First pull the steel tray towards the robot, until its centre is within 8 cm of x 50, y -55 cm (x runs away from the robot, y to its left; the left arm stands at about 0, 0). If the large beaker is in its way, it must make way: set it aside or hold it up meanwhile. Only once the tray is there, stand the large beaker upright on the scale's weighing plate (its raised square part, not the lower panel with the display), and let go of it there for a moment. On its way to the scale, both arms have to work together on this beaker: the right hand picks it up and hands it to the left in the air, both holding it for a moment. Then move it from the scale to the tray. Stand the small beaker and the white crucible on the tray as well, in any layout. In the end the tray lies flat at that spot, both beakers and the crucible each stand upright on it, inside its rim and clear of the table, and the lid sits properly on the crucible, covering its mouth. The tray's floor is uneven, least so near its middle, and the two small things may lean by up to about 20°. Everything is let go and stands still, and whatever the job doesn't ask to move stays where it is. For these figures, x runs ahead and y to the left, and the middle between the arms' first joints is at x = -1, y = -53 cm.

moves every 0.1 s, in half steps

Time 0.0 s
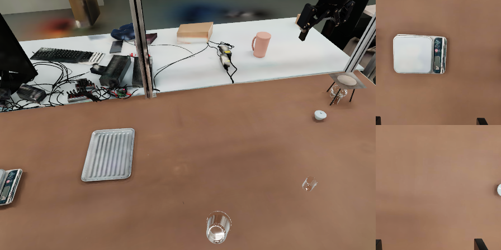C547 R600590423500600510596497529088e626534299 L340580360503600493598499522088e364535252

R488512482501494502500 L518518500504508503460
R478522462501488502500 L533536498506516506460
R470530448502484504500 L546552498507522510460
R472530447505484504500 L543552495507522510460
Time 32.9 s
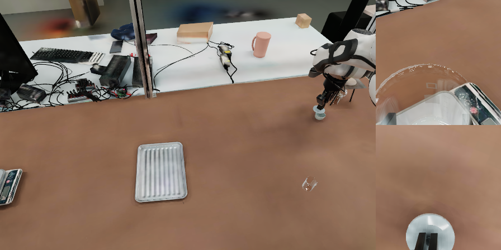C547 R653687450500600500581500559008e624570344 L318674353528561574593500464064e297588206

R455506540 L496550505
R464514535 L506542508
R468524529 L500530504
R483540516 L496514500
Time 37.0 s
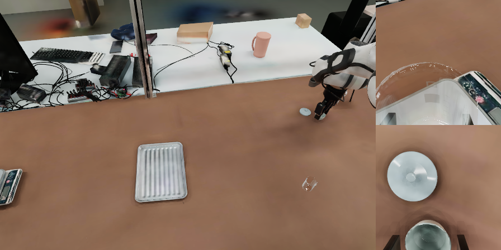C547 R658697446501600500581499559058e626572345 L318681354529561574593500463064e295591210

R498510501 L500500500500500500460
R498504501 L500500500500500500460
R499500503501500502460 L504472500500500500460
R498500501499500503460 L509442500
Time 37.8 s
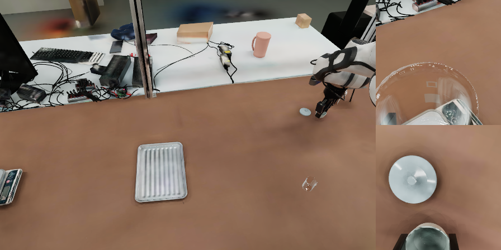C547 R657694447500600501581500558043e626571344 L326665356531561573592500460064e298583208

R473450483498502501460 L560478506500514500490
R469446480499502498490 L565486511500514500490e496502514
R459472474499504498490 L560490515500514500490
R446500467499506498490 L560496515500512500490
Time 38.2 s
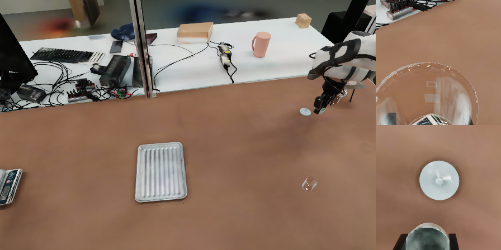C547 R649687443500600500582500557043e623564340 L339663358539561569587500451064e297583211

R437508468 L567498514500512500490
R438498469502506499490 L568498516500512500490
R442494468500506500490 L564500513500512500490
R444498467500506500490 L562498514500512500490
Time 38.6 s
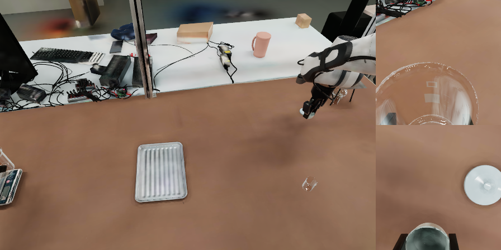C547 R636687437500600500584500554043e618559335 L353663361545561565582500443064e297582219

R440502468 L565498515500514500490
R440502468500506500490 L566498517500514500490
R442500468500506500490 L565498515500514500490
R441498470502506499490 L563498516501512502490
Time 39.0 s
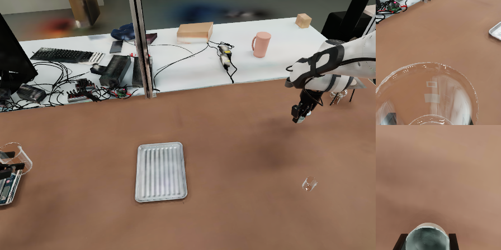C547 R623687431500600500586500550043e614556331 L367663363552561559575500434064e296583228

R440500468 L565500515500512500490
R440500468499504498490 L565500515500512500490
R440500468500506500490 L563500516502512499490
R441500470500506500490 L563500516502512499490
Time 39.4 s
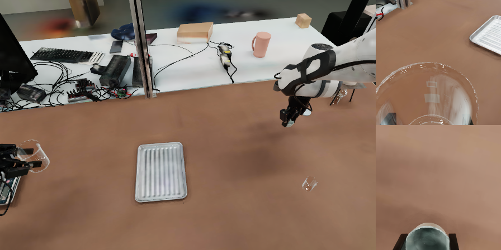C547 R610688425500600500588500547043e610553327 L381663366557561554569500427064e297584237

R443500469500506500490 L563500516500514500490
R441500470500506500490 L566500517500514500490
R440500468502506499490 L566498517500514500490
R442500468 L565498515500512500490
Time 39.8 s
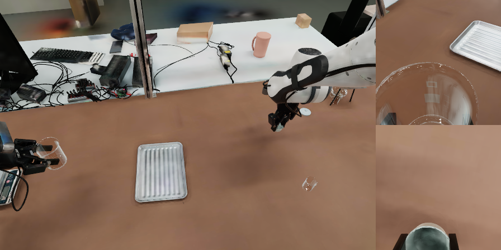C547 R597688419500600500590500544043e606552323 L395663368563561548561500421064e298587247

R440498468500504500490 L565498515500512500490
R439498471500506500490 L566498517500514500490
R444500471500506500490 L565498515500514500490
R440500468500506500490 L560498518500512500490e518510547
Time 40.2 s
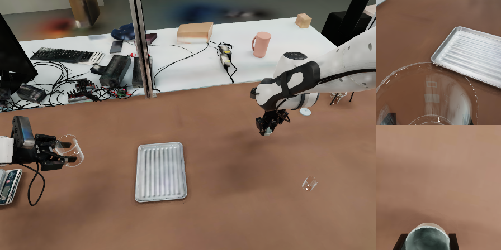C547 R584688413500600500591500541043e602550319 L408663371567561542553500415064e301590257

R440500468500506500490 L559496516500512500490
R442500472500506500490 L557498513500512500490
R441500470 L532498510
R441500470499506498490 L507498505
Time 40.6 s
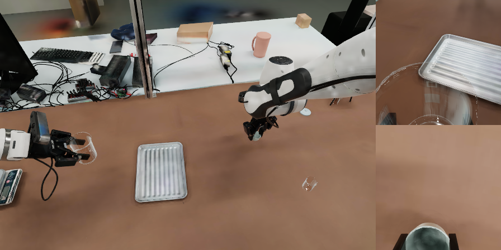C547 R571688407500600500593500537043e599550316 L418663373570561537547500412064e304592264

R441500470501506497490 L493498499
R439500471500506500490
R439502471
R443502474500506500490
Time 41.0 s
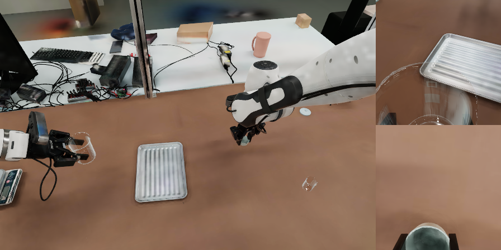C547 R559688401500600500594500535043e596550313 L417663373570561537547500412064e304592263

R440502473502506499490
R440502473502504499490
R441500475500506500490
R441500475499506498490
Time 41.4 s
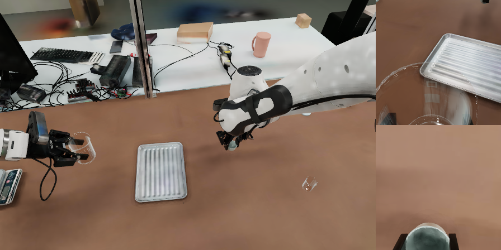C547 R546688395500600501595500531043e592551311 L417663373570561537547500412064e304591263

R440502473499506498490
R439502471
R442502472500504500490
R443502474500506500490
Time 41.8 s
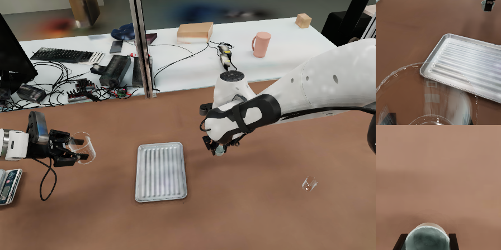C547 R532689388500600500596500527043e587553308 L417663373570561537547500412064e304591263

R440502473499506498490
R438502472499506498490
R438500474
R441500475500506500490
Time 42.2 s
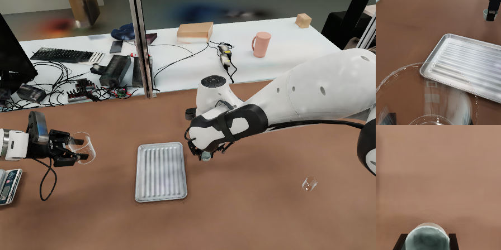C547 R519689382500600500597500523043e582556306 L417663373570561537547500412064e304591263

R442502472500506500490
R440502473499506498490
R439502471
R439500476499504498490
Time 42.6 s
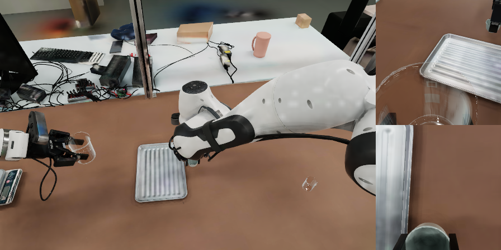C547 R507689377500600500598500520043e578559304 L417663373570561537547500412064e304591263

R438502474500506500490
R440502473500506500490
R440502473500506500490
R440500473499506498490
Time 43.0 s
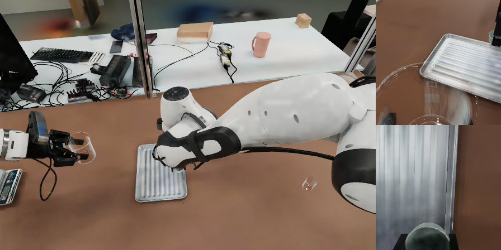C547 R493689370500600500599500516043e572564302 L417663373570561537547500412064e304591263

R438500474
R439502476501504497490
R466502487
R473502487500504500490
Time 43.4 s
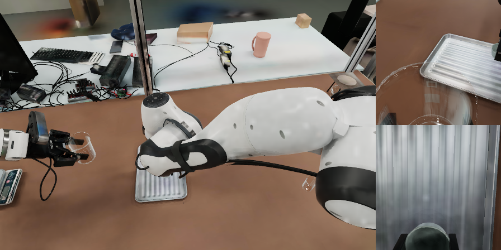C547 R483690366501600500599499514043e568569301 L417663373570561537547500412064e304591263

R472498490
R462498484500504500490
R473502487
R483502493
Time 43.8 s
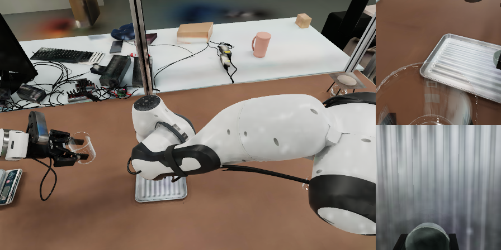C547 R476690363500600500599500512043e566572301 L417663373570561537547500412064e304591263

R486500496
R486498494
R486500491
R488500495499502498490
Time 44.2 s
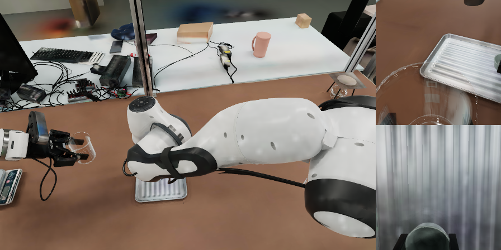C547 R474690362500600500599500511043e565573300 L417663373570561537547500412064e304591263

R488500495
R486500496
R492500498
hold
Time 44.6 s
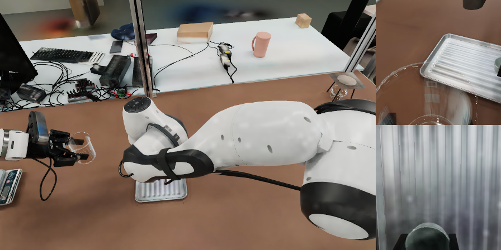C547 R472690361501600500599499511043e564575300 L417663373570561537547500412064e304591263

hold
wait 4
R506520499
R511538499
R507540501
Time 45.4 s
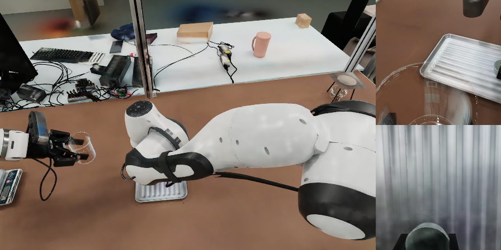C547 R473695361502600500599498510043e563576301 L417663373570561537547500412064e304591263

R501526502
R499506498
hold
R499502498501500502514
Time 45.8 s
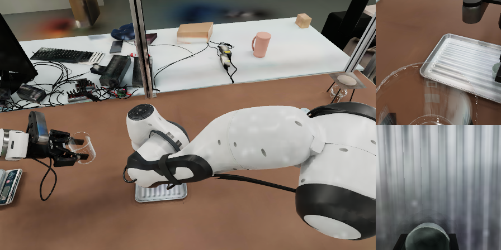C547 R473696361501600500599499510043e563577301 L417663373570561537547500412064e304591263

R499502498501500502511
R501502497500502500511 L523508506500506500490
R501500497498502501505 L548514509500514500490
R500470500 L568518513499520498490
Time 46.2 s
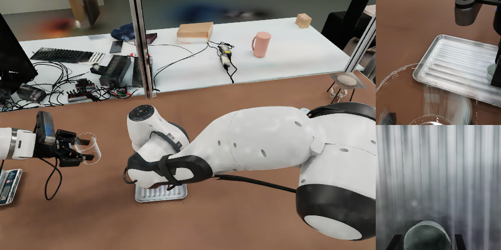C547 R473696361501600500600499510054e563576301 L423664374572562533542500409064e306594268

R501446502 L566516517499520498490
R526442511500500500473 L560516515500520500490
R548462522501500497473 L562516514500520500490
R554482525502500499477 L561514513499518498490
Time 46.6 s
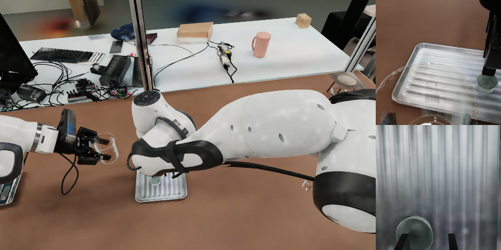C547 R479686364501600500600499510037e568569301 L437668376575562523528500404064e312603278

R551490527500500500486 L561516513499518498490
R560494527500500500495 L560514511500520500490
R563500532 L559514514500520500490e546516544
R562502531 L563514516499520498490e551512545
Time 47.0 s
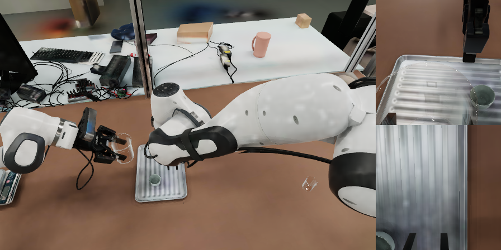C547 R491685370501600500600499510027e573563302 L450671379578561512515501401064e320609286

R560500527 L562516514500520500490
R561500529 L558518512498520501490
R560500532 L561516513497520499490
R562500531 L562516514499520498490
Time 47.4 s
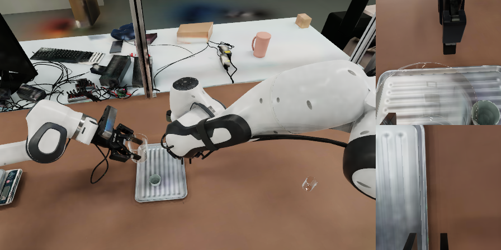C547 R503685377501600500600499510027e577559304 L463675381578562501501500400064e332612295

R559500530 L562516514499520498490e569502536
R561500529 L559520514499518498490e573494536
R561500529 L555524514500518500490
R558502528 L551526511498518501490
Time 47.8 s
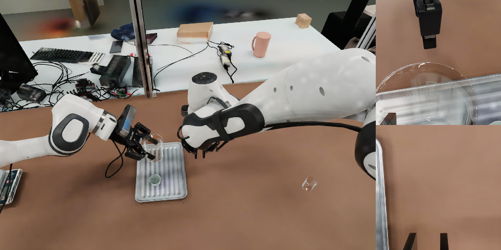C547 R516686383501600500600499510027e582556306 L476679383578562491488501401064e346613301

R559500530 L533538507497512499490
R560500532 L517546507499508498490e542510511
R561500529 L507546501e529500507
R558500528 L505534502
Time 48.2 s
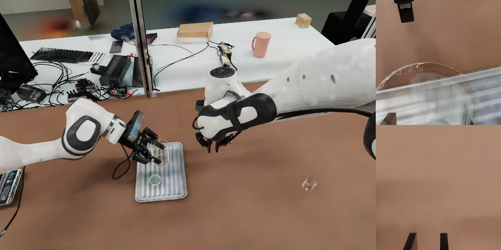C547 R529686390501600500599499510027e587553309 L480688384577562487483500401064e354616304

R555500527 L507520501
R559500530 L499512498
R562500531 L495506498e505486502
R562500531 L496506497499502498524e508480502
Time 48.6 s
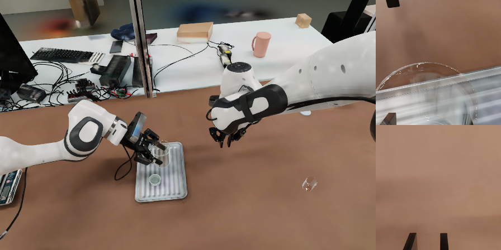C547 R540686395501600500600499510027e590552311 L480690384578562487483500401064e356616304

R559500530 L496506497500502500524
R556500529 L499506498500502500524
R559500530 L482498500499500498516
R562500531 L466488504499500498506
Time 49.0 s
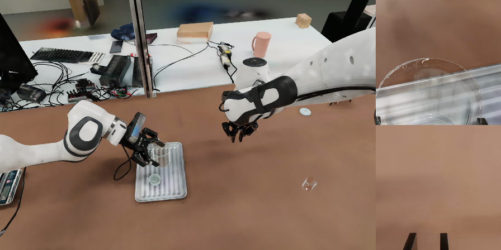C547 R552686402501600500599499510027e594551313 L479690385578562487483500401088e357614304

R559500530 L456482503e478470496
R555500527 L449480502e477462494
R554500528 L446476506
R559500530 L440468507
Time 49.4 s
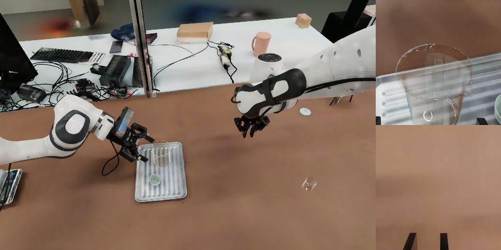C547 R564686408501600500599499510027e598551316 L469686387578562487484501401088e351609303

R560500532 L440464502
R559502530 L451452501
R557502531 L458446502
R549502528 L456444503
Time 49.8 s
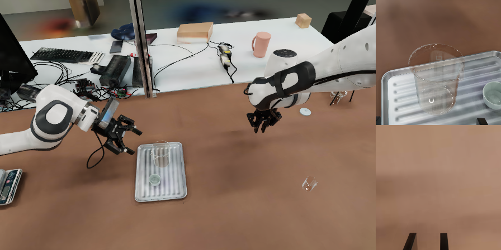C547 R579686415501600500600499510027e602551320 L457675389578561487483501401088e343603300

R540502524 L454446502
R533502519 L454446502
R521502514 L474466498
R524500515 L476466497
